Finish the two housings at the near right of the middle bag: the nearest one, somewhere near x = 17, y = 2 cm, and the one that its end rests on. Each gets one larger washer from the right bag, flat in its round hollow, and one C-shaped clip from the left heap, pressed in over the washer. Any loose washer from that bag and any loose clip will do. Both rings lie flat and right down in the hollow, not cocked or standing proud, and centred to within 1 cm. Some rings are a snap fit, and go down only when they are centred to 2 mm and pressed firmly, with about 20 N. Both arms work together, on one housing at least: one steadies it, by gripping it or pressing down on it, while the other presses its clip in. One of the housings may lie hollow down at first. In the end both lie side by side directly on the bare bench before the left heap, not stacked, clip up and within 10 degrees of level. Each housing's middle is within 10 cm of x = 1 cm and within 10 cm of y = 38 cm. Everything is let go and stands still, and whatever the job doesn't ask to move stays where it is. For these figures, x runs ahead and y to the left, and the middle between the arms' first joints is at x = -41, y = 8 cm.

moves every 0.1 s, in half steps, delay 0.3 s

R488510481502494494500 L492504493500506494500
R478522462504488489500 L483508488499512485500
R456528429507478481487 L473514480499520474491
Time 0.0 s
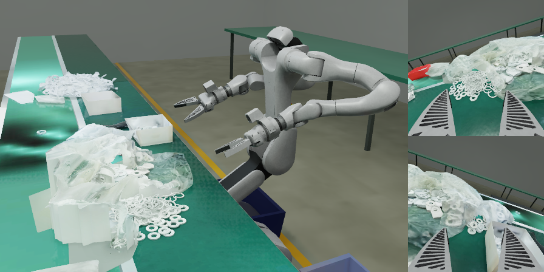C520 R469654761412535469458470586119e629623792 L515654635412535469478528593118e665593634

R441538404510470474487 L463518472498528465491e467514467
R425534390510466472485e203668552 L457518467497532463489e437510439
R417536387513464471491e177618530 L453512460494530464493
R410534391513464471486e208570460 L450512461494532464489
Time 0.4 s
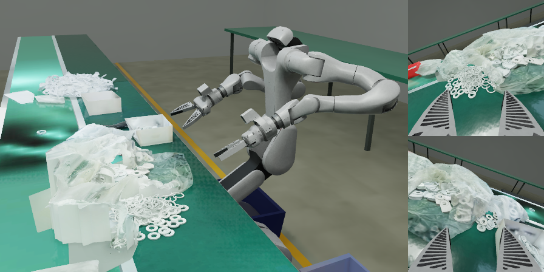C520 R465664749423549459442474577105e608640796 L510659632416551481497530595109e660591629

R405532393513466471490e247526430 L450514463495534462493
R411544374512462466486e261492443 L450514463495534462490
R407542375513462464491e259458462 L452516463495532460493
R408526407514470473488 L453516460495532462489
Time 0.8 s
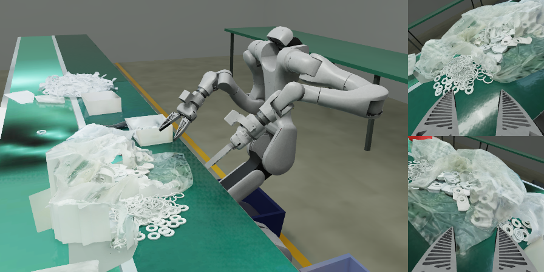C520 R454674729446566448422483560085e561656797 L502663624431573498527528592095e641585616

R420518428514478479492 L450514461495532462493
R439508450509486486494 L433494444493538459490e325554449
R455500467505490493500 L410478425492546450493e277552447
R480498480501494496500e462474499 L400476423493552444491e241522453
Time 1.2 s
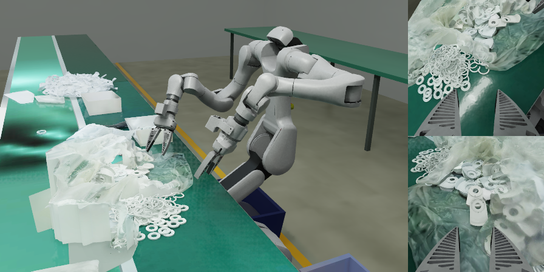C520 R441686706478580445407500537067e526650789 L498672621451587509549518585081e620578608

R493496491e478482513 L390470433491560435494e201464462
R491496507 L390458445489562436495e197420473
L398448446483564436500e197384486
L415432442476560442500e226368493
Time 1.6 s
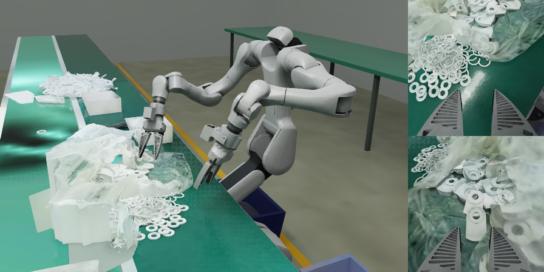C520 R436686702484582445406503533065e514644785 L496679615459590515554511583068e611585605

Re495494509 L433420433470556449500e261358501
Re495494509 L452410421465548455500e300356506
R497498503 L466404411464538464500e344360509
L476404408465528473500e385376512
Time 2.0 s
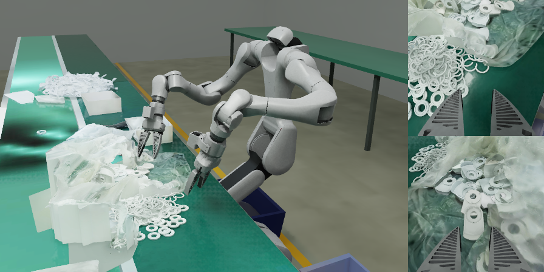C520 R436686702484582445406503533065e513643787 L487684619471592527565498576066e594587602

L479410416470518483500e426400511
L475424440481510495500e463432508
L468448478493502508500
L491488497
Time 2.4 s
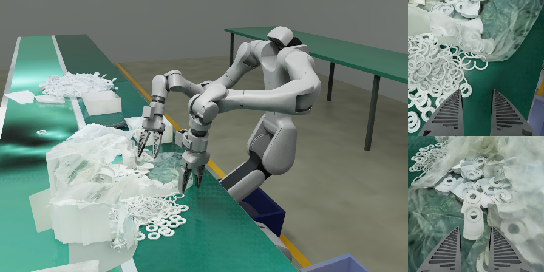C520 R436686702483582445406503533065e512642787 L487679611493598518575494565066e578578602

hold
hold
hold
hold
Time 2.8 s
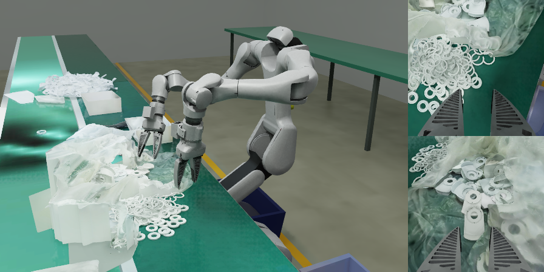C520 R436686702483582445406503533065e513643787 L483672608489598514576499565066e574572603

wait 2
R498512489497500501500
R496524475
R499538468496498501500
R497540463495498502500e516512485
R498534471e509506493
R499526485
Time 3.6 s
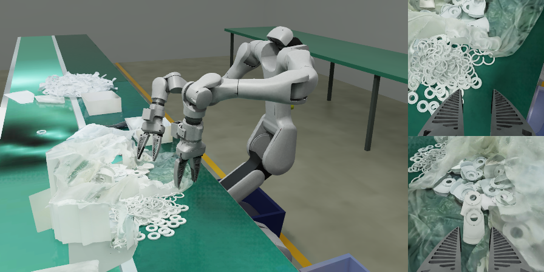C520 R435690698482581444406502533065e514644785 L483672608489598514576499565066e574572603

R499516491
R503510492
R504506495
R503504497
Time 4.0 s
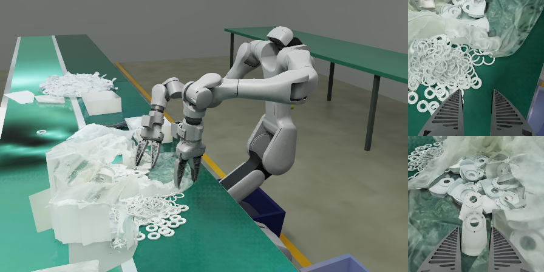C520 R434694695482580443406502533065e516645783 L483672608489598514576499565066e574572603

R503504499500500500477
R503504499500500500477
R501502498500500500492
R501502498500500500493
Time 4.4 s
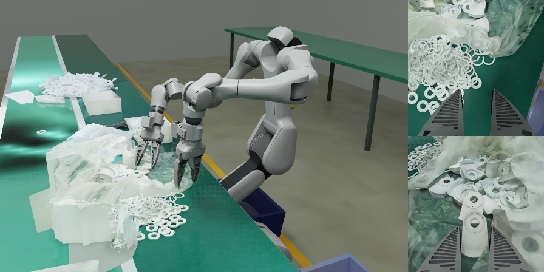C520 R434695694482580443406502533051e516645783 L483672608489598514576499565066e574572603

R500502500500500500493
hold
R503478503
R507456505
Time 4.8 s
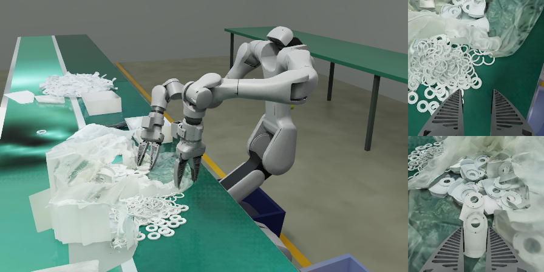C520 R434695694482580443406502533050e516645783 L483672608489598514576499565066e574572603

R513446498504488499490
R522450491508478496490
R523458489512468496490
R524468487517458495490e415414512
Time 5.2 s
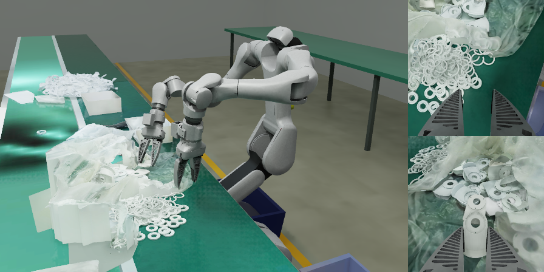C520 R438690693486581443404503529050e512642784 L483672608489598514576499565066e574572603

R521468484517454495490e415404501
R502458488515458499490
R514458479514456497490
R525464471514454497490
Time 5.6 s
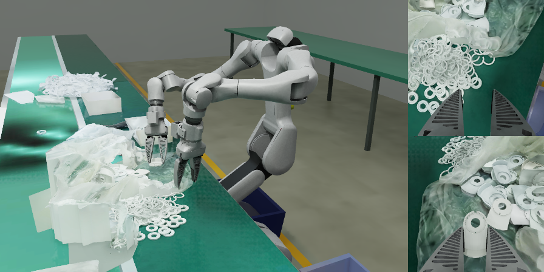C520 R448687690508587452400508500050e500629784 L483672608489598514576499565066e574572603

R515460471511460498490
R508456473509464499490
R500460477506474502490
R493466478503484503490
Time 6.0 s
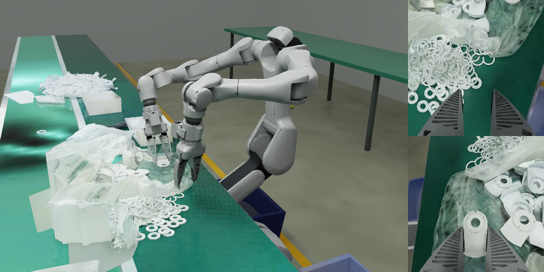C520 R457686687527591468406517470050e489613777 L483672608489598514576499565066e574572603

R498480487501492503490
R495484492
R497492497
R499494497
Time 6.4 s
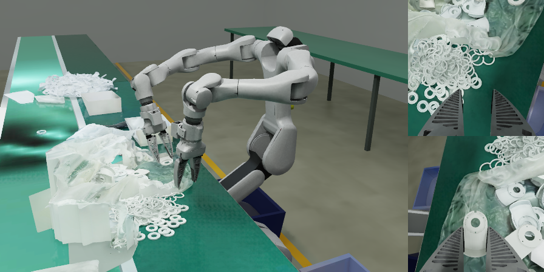C520 R458682684530592475411518458050e485601771 L483672608489598514576499565066e574572603

R499494497
R499494497
hold
hold
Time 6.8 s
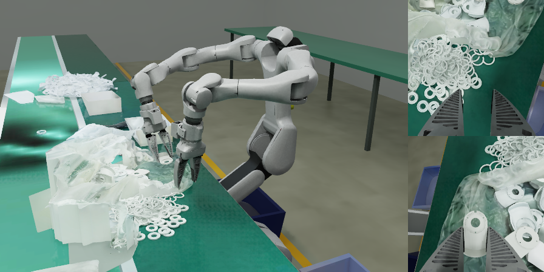C520 R458681684530592475411517458050e485600771 L483672608489598514576499565066e574572603

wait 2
R520502486
R542504473499502502490
R578506448500504506490
R604510436500506506490e503500486
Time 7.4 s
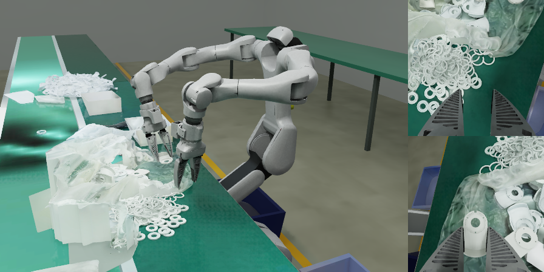C520 R459681683529592475411517458050e485600770 L483672608489598514576499565066e574572603

R619512428500504506490e508506467
R611510429502504511490
R621510425501504509490
R628514427502502507490
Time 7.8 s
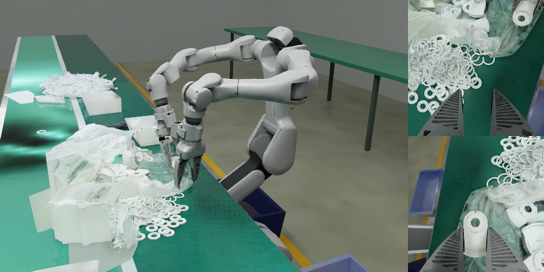C520 R476682670523594473408512462050e487602766 L483672608489598514576499565066e574572603

R623520432501502504490
R617522434501502504490
R573536450502502507490
R547548459
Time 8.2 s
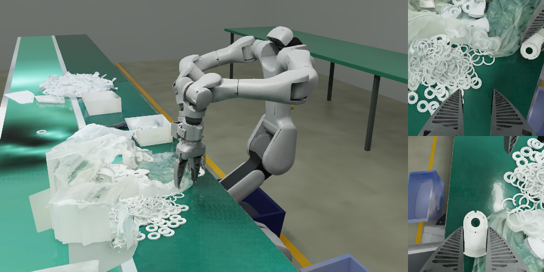C520 R500684655517595473407506465050e492607754 L483672608489598514576499565066e574572603

R537552479e517514483
R529544491e505502493
R505516487
R502504490
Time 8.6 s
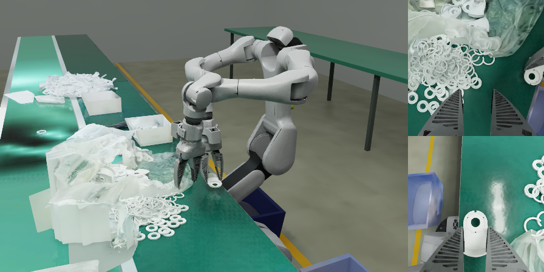C520 R512694649514596474406504466050e497608745 L483672608489598514576499565066e574572603

R502502494498500499515
R501500496498500499515e495490502
R503500497498500499511e496490501
R496496494
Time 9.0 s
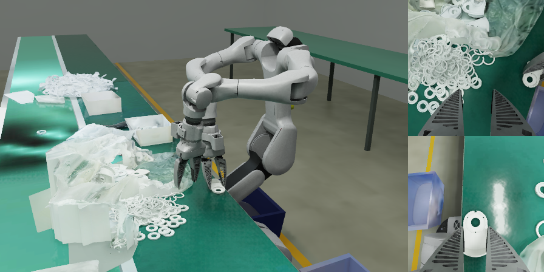C520 R512696647513595473406504466053e497607744 L483672608489598514576499565066e574572603

hold
hold
hold
hold
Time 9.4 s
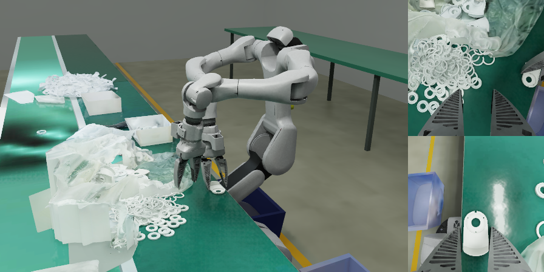C520 R512696647513595473406504466063e497607745 L483672608489598514576499565066e574572603

hold
R497478503
R494456506
R460438524499508502500
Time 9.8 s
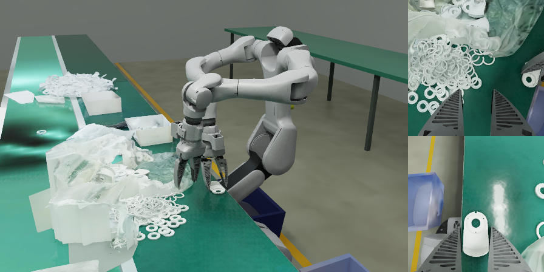C520 R512696647514595473406504466063e496606745 L483672608489598514576499565066e574572603

R432430541499514502500e459450543
R402456558499522502500e454464568
R378474560494528504500
R380488567495532502500
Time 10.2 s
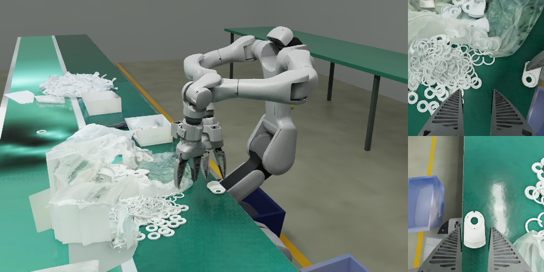C520 R508685651514595472405505470063e493603750 L483672608489598514576499565066e574572603

R386498576497532501500
R387498576497532501500e479486588
R390498575496530499500e481478587
R377490564493532502500
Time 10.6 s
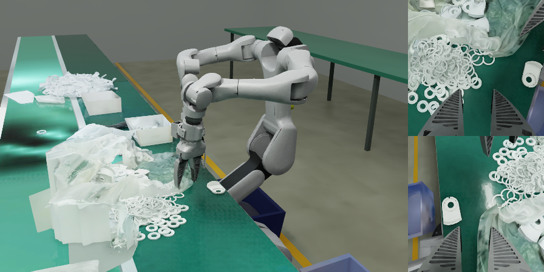C520 R484680663505594465400501490063e486600765 L483672608489598514576499565066e574572603

R379496565495534502500
R385510565493538502500
R386520563493540502500e503502563
R399528557494538500500e505498551
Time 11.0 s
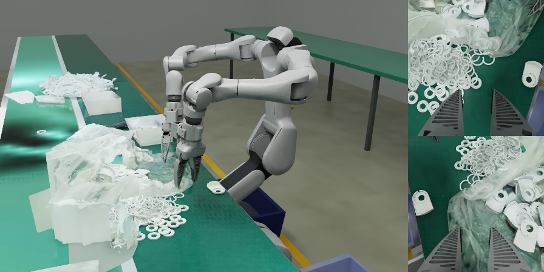C520 R461679676496592462401501512063e484599780 L483672608489598514576499565066e574572603

R402516548493534502500
R430514534496524501500
R459516526498516499500
R481506510498508499500
